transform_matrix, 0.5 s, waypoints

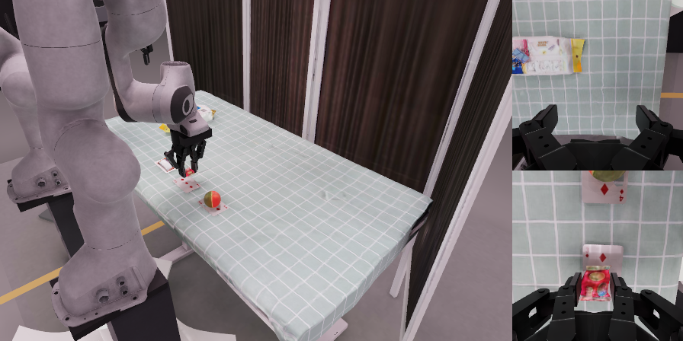R 304 -23 55, 0 1 -100, -100 -5 0, 32. L 352 392 262, 0 1 -100, -100 -3 0, 85. Camera -114 -869 679, 52 64 -56, 78 -63 0
right matrix: 0.052 -0.999 0.000 0.304 -0.999 -0.052 0.007 -0.023 -0.007 0.000 -1.000 0.055; gripper: 0.032
left matrix: 0.033 -0.999 0.001 0.352 -0.999 -0.033 0.006 0.392 -0.006 -0.001 -1.000 0.262; gripper: 0.085

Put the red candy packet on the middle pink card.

right matrix: 0.025 -1.000 0.000 0.293 -1.000 -0.025 0.008 -0.021 -0.008 0.000 -1.000 0.026; gripper: 0.014
left matrix: 0.032 -0.999 0.000 0.353 -0.999 -0.032 0.007 0.392 -0.007 -0.001 -1.000 0.262
